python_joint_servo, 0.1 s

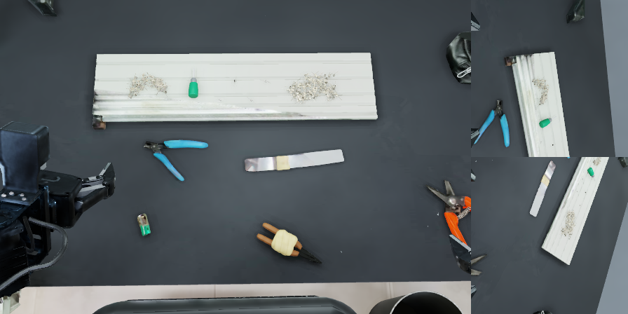R joints 48 -17 -45 -148 -6 46 56, 259 -378 182, 66 34 -67, 49 -87 5, 99. L joints 15 18 14 -151 67 88 38, 348 211 178, 71 -14 -69, -19 -98 0, 95. Camera 149 -4 863, 29 -3 -96, -1 -100 3
right.servo_j([0.835, -0.294, -0.777, -2.579, -0.108, 0.811, 0.986])
right.gripper.move(0.099)
left.servo_j([0.262, 0.314, 0.252, -2.631, 1.177, 1.541, 0.667])
left.gripper.move(0.095)

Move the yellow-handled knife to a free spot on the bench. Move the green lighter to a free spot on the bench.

right.servo_j([0.879, -0.397, -0.576, -2.667, -0.012, 0.892, 0.905])
right.gripper.move(0.087)
left.servo_j([0.038, 0.604, -0.040, -2.249, 1.929, 1.414, 1.370])
left.gripper.move(0.077)
